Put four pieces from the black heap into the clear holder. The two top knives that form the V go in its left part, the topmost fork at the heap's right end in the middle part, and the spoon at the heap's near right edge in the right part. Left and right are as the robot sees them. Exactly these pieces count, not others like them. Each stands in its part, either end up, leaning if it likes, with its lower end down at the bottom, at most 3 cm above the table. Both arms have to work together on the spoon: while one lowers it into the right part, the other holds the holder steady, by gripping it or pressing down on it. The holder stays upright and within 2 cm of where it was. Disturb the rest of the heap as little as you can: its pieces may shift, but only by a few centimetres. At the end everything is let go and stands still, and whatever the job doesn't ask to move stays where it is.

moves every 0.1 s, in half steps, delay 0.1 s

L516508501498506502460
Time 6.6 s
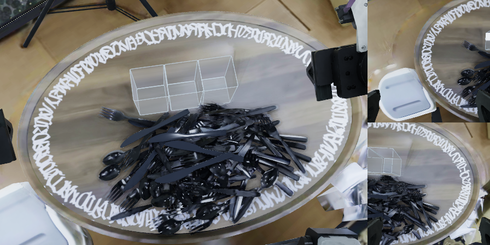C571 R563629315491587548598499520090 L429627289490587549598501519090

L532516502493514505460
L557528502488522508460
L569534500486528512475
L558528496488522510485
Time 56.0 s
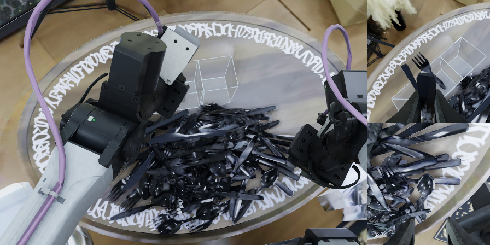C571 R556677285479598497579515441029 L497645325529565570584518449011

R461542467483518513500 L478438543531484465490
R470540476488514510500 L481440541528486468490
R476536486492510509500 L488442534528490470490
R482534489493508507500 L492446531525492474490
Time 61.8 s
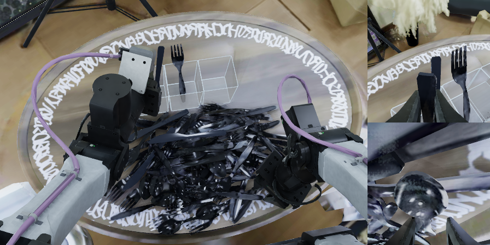C571 R543700276465593484571515431029 L486666336527541587595500470011

R499502508 L506516501
R499500506 L506516501
R499500506 L504518501
R499500506 L504518501
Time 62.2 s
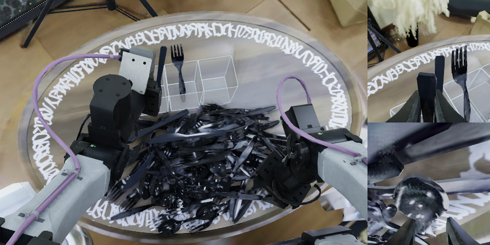C571 R543700276465593484571515431029 L486666336527540587595500470011

R499500506 L504518501
R499500506 L504520499
R499500506 L504520501
R499500506 L504520501
R499500504 L504520501
L504520499
L502518500
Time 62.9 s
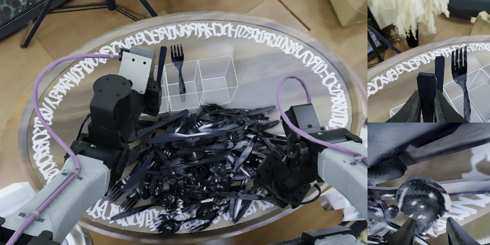C571 R543700277465593485571515431029 L486666336528540587595500470011

L502516498
L502512498
L504512499
L502512498
L502512498
L502512498
L502512498
L502512498
L502512498
L502512498
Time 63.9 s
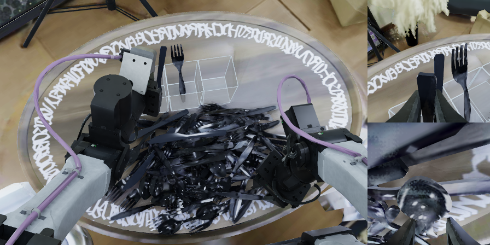C571 R543700277465593485571516431029 L487667336528541587595500470011

L502508500
L500504500
hold
hold
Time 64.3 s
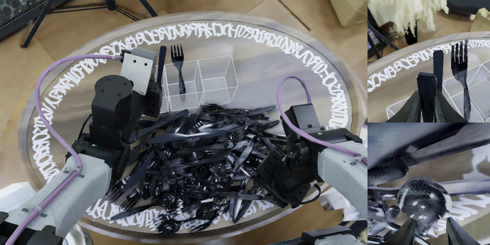C571 R543700277465593485571516431029 L487668336528542587595499469011

R500500502498500502471 L500502500500500500518
R500500502500500502471 L502502500500500500518
R500500502500500500483 L500502500500500500515
R500498502500498500483
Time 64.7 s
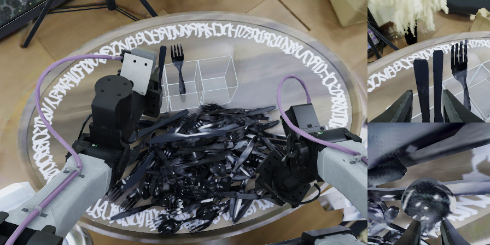C571 R543700277465592485570515431018 L487668336528542586595499469028

R500498502500500500483
hold
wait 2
L497494491
L497488485
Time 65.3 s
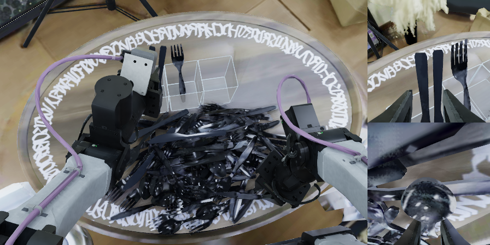C571 R543700277465592485570515431018 L487668336528542586595499469028

R504496501 L491476472
R508492499 L489458461
R517488493 L483446456498496500500
R527486486 L482450454490492500500
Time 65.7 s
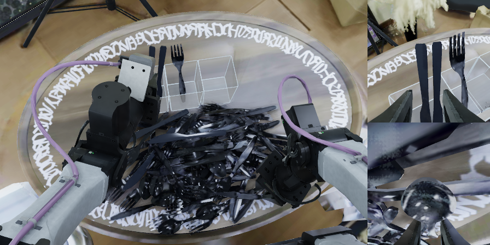C571 R543700277465592485570515430018 L486667332528542586595499469028

R532480481 L479468458479486502500
R533478475502492500490 L476484461469480505500
R524462478502490498490 L478494474465476504500
R516448480503488496490 L479494482462472506500
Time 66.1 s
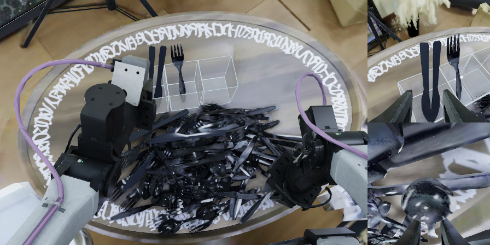C571 R547697276463592487568517428018 L484662326525549584596497473028

R508426487505486495490 L476500486465472504500
R506412491505486493490 L478504486467474504500
R504410489505486493490 L478514486468476507500
R497412493508482489490 L480522488466476506500
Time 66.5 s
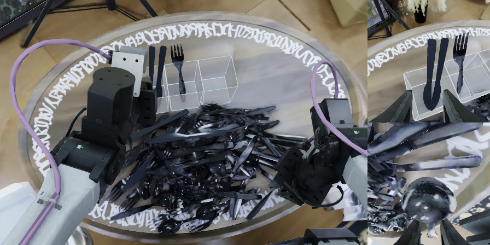C571 R548686277464593492570521432018 L483660326516560578599495484028

R494418501510480488490 L481518491468478507500
R492424511513478486490 L481512491471478505500
R492428525519480485490 L481514493470478507500
R490432535523480484490 L481518495468476507500
